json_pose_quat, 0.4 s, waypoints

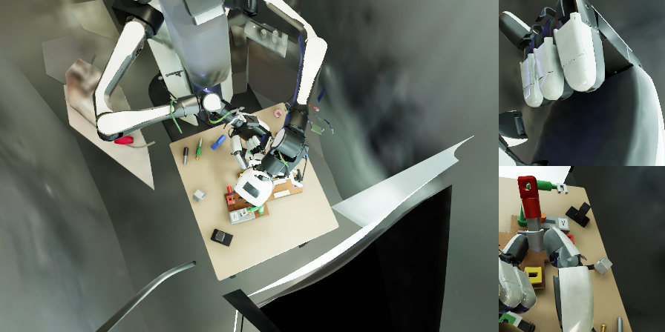R 412 7 150, 62 -48 -62, -18 -85 49, 16, tips 44 94 64, 45 51 70, 22 75 5, 35 74 -9, 46 75 -28. L 458 0 243, -77 -17 -62, 50 -75 -42, 35, tips 39 -104 73, 39 -44 75, 22 -73 14, 36 -74 -2, 51 -73 -16. Camera 766 -135 1452, -26 10 -96, 37 93 0
{"right": {"position": [0.412, 0.007, 0.150], "rotation": [0.270, 0.900, 0.005, 0.344], "gripper": 0.016, "thumb": [0.044, 0.094, 0.064], "index": [0.045, 0.051, 0.070], "middle": [0.022, 0.075, 0.005], "ring": [0.035, 0.074, -0.009], "little": [0.046, 0.075, -0.028]}, "left": {"position": [0.458, 0.000, 0.243], "rotation": [0.074, -0.831, -0.342, 0.432], "gripper": 0.035, "thumb": [0.039, -0.104, 0.073], "index": [0.039, -0.044, 0.075], "middle": [0.022, -0.073, 0.014], "ring": [0.036, -0.074, -0.002], "little": [0.051, -0.073, -0.016]}}

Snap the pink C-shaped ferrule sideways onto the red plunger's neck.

{"right": {"position": [0.403, -0.037, 0.180], "rotation": [0.149, 0.941, -0.026, 0.304], "gripper": 0.000}, "left": {"position": [0.450, 0.029, 0.272], "rotation": [0.024, -0.928, -0.138, 0.345], "gripper": 0.041}}
